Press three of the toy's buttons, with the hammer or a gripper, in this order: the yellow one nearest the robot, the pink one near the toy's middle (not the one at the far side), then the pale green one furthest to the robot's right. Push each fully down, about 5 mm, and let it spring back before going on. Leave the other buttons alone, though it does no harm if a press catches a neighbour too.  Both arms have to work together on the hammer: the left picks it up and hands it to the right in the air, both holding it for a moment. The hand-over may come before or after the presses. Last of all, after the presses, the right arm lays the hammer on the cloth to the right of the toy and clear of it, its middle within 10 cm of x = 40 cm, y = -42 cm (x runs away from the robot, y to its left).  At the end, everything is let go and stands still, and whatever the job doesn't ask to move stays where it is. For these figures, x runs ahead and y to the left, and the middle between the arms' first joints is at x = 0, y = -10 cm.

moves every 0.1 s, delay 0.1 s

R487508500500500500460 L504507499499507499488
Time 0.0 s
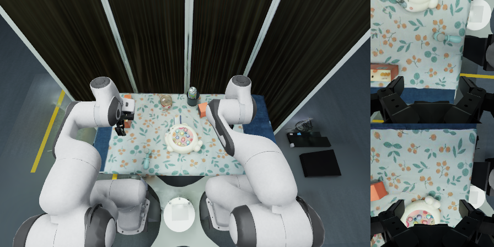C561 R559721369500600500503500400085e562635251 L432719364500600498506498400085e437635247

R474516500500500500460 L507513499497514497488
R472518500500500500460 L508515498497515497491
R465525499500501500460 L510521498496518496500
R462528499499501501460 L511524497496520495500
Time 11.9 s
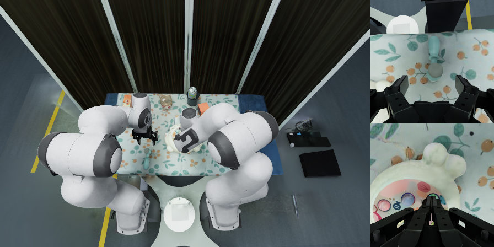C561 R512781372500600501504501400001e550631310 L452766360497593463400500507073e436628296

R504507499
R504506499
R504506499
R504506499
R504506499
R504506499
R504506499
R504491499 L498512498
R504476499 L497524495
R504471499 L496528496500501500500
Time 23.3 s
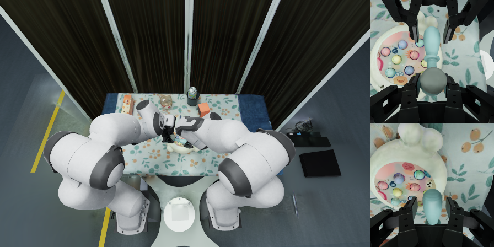C561 R508768365459591505486500401041e555627290 L490764368536593490489494401034e440627292

R500499500500500500464
R501499500501500500471
R501499500501500500471
R501499500501500500471
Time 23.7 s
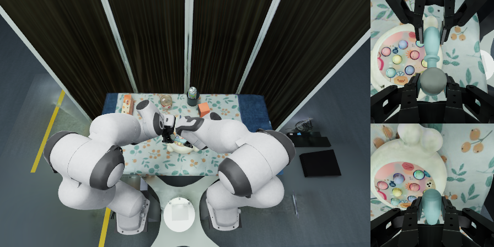C561 R508768365459591505486499401029e555627290 L489764368536593491489494401034e440627292

hold
L501501499500500500540
L500500499500500500540
L500500499500500500540
L500500499500500500540
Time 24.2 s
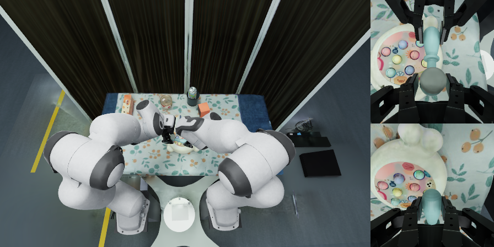C561 R508768365459591505486500401029e555627290 L489764368536593491489494401047e440627292

L493487500500500500534
L486473500500500500525
L479461500500500500516
L479464500500499501507
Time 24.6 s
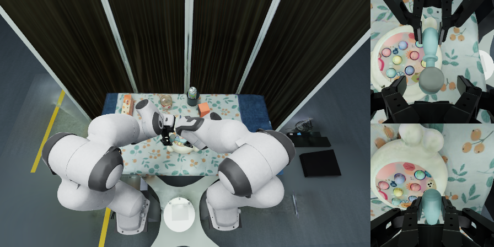C561 R509768366459591506486500401029e555627290 L489761368537593490488494401081e438627290

R513500503 L471465499
R526500506 L464468496
R538500510 L457469494
R533500507 L463476494499498502500
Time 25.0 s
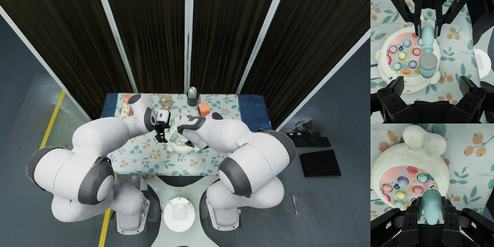C561 R512768367460591507485501401029e556627290 L483752369537592491487495401085e434627281

R535500507 L474484495
R536500506498497500490 L484492495
R539500507498497500490 L490497495499499503500
R543501508498498500490 L492499496499499503500
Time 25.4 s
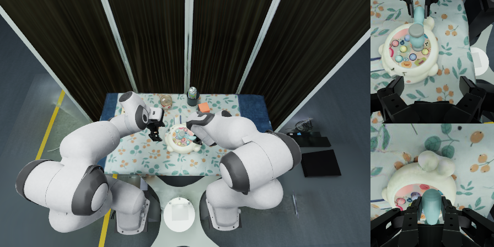C561 R524769371460591508485502401029e558627290 L477747368538592492488496401085e431627274

R544502510498498500490 L492499497499499503500
R543503510498498501490 L493499499
R543504512497498501490 L495498500
R543506514497498501490 L497498500
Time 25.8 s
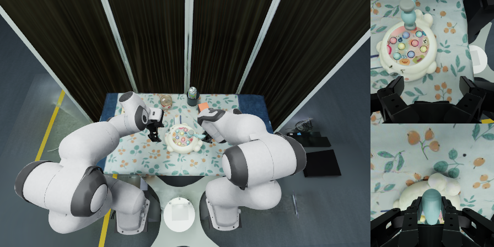C561 R537769374460591508485502401029e560627291 L475747367536593491489495401085e430627274

R543508515497497500490
R544512515497497500490
R545515515496497500490
R544517515496498500490
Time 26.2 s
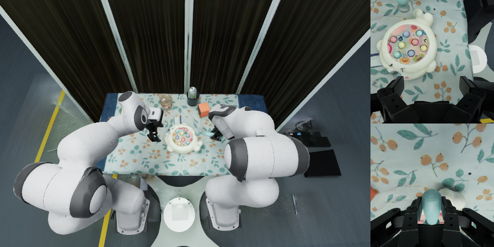C561 R550769377459591509485503401029e562627294 L475746367536593491489495401085e430627273

R545520515496498500490
R545522516496497500490
R544523515495497500490
R543528515495497500490
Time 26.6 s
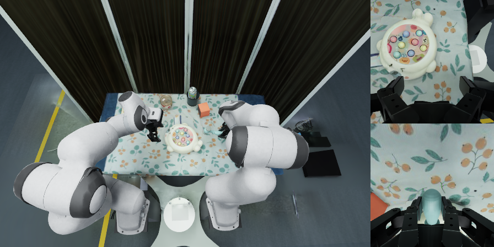C561 R563772381459591510484504401029e564628302 L475746367536593491489495401085e430627273

R541532514495497500490
R537534512495497500490
R527529510496497500490
R519529508496498500490
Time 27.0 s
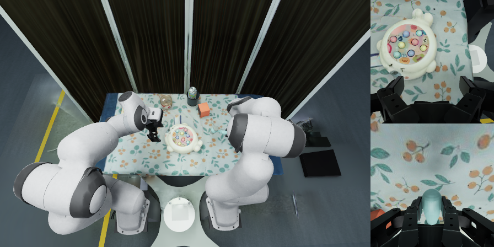C561 R575778384460591508485503401029e567631312 L475746367536593491489495401085e430627273

R512528507497498501490
R509527507497499501490
R508526506
R507523506
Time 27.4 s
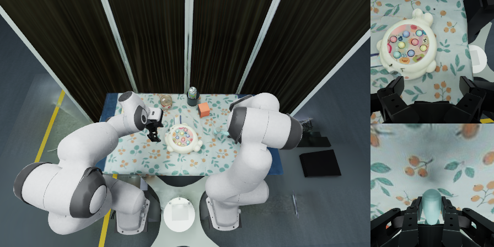C561 R578783385460591507486502401029e568634319 L475746367536593491489495401085e430627273

R506521506
R505519506
R505518506
R505518505
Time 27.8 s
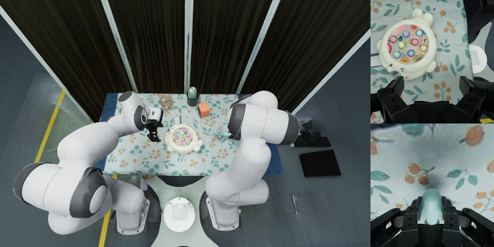C561 R580788386460591506486501401029e568636324 L475746367536593491489495401085e430627273

R504517505
R503515504
R501512504
R500510505
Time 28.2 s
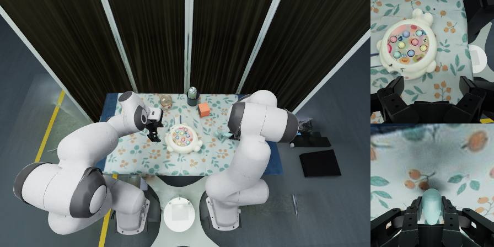C561 R581790386460591506486500401029e569638327 L475746367536593491489495401085e430627273

R500509505
R500509504
R500508503
R501507502
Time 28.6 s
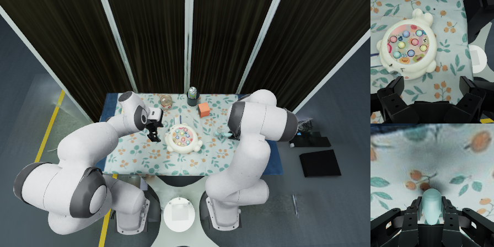C561 R581791386460591506487500401029e569638328 L475746367536593491489495401085e430627273

R501504501
R500504500
R500504500
R500504500499500500540
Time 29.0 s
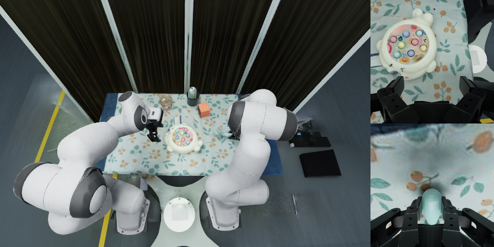C561 R581791387459591505487500401029e570639329 L475746367536593491489495401085e430627273

R500504500499500500540
R501504500499500500540
R500502500500500500540
R500499500500500500539
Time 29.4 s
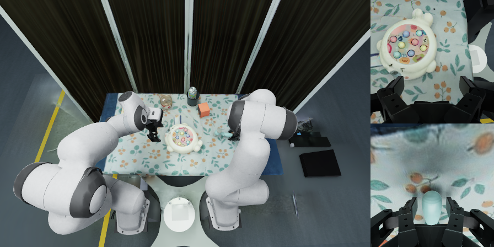C561 R581793387459591505487499401050e570639330 L475746367536593491489495401085e430627273

R500497500501500500531
R510474499501500500522
R519453497501500500513
R528432495500500500505
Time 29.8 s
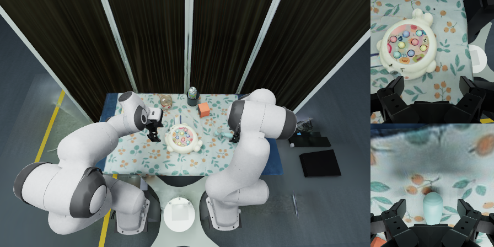C561 R583792388460591505487499401082e570639329 L475746367536593491489494401085e430627273

R531418492
R520434491
R508456489
R498479487
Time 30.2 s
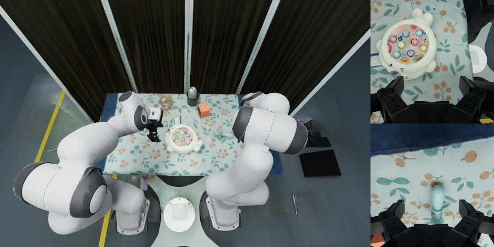C561 R592774389460591507487502401084e571633317 L475746367536593491489494401085e430627273

R493494485496500501500
R493499485496500501500
R494499486496500500500
R495497490
